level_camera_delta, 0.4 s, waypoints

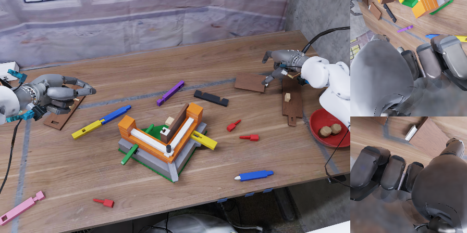R 343 768 719, -18 97 18, -18 15 -97, 82, tips -42 -112 249, -41 -212 250, -8 -135 151, 11 -139 143, 32 -146 135. L -226 578 480, 86 46 21, -48 59 66, 26, tips -21 149 240, -20 182 239, 0 141 147, 18 144 139, 35 150 128. Camera 883, 0 83 56, 100 0 0

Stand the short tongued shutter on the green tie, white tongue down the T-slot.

R510515508500504500503t500500500i500501500m500500500 L500500500500500500503t500500500i500500500r500500500
